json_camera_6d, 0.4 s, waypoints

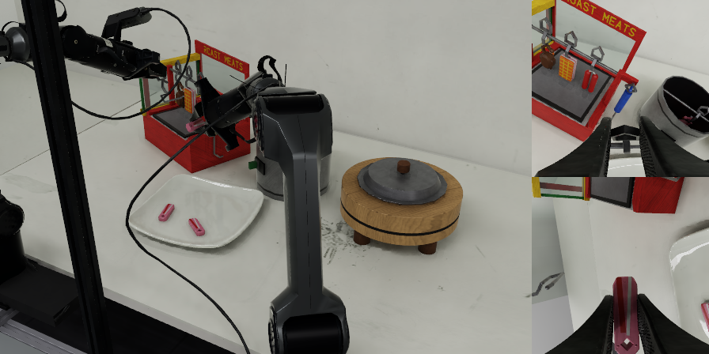R -133 -108 1236, -57 16 80, 43 89 13, 17. L -221 -214 1243, 58 9 81, 82 -4 -58, 21. Camera 711, 0 -87 -50
{"right": {"position": [-0.133, -0.108, 1.236], "rotation": [0.696, -0.418, 0.584, 0.431, 0.893, 0.126], "gripper": 0.017}, "left": {"position": [-0.221, -0.214, 1.243], "rotation": [0.024, -0.995, 0.098, 0.815, -0.037, -0.578], "gripper": 0.021}}

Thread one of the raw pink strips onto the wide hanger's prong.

{"right": {"position": [-0.133, -0.135, 1.223], "rotation": [0.841, -0.114, 0.529, 0.125, 0.992, 0.015], "gripper": 0.000}, "left": {"position": [-0.221, -0.214, 1.243], "rotation": [0.024, -0.995, 0.097, 0.816, -0.036, -0.577], "gripper": 0.000}}
